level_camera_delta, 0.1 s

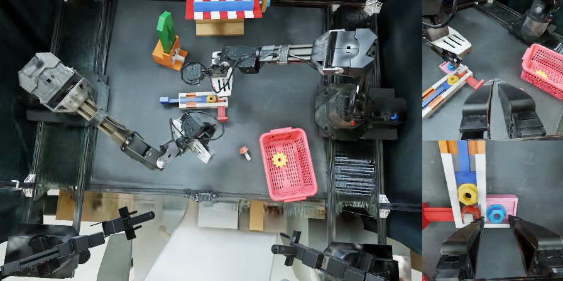R 30 1003 380, -9 100 -1, -9 0 100, 35. L 10 883 203, 70 45 56, 67 -16 -72, 0. Camera 1048, 0 98 18, 100 0 0

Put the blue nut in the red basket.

R500510500500502500499 L500500500500500500501
